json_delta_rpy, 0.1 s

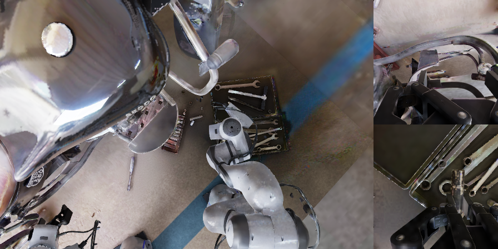R 279 -438 54, -6 -10 -99, -94 -33 9, 19. L 348 323 367, 47 1 -88, -2 100 0, 89. Camera 314 -201 1399, 8 -6 -100, -50 -87 1

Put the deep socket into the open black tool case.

{"right": {"position": {"x": -2.0, "y": -1.2, "z": -2.6}, "rotation": {"roll": 0.1, "pitch": 0.0, "yaw": -0.5}, "grip": 0.01}}
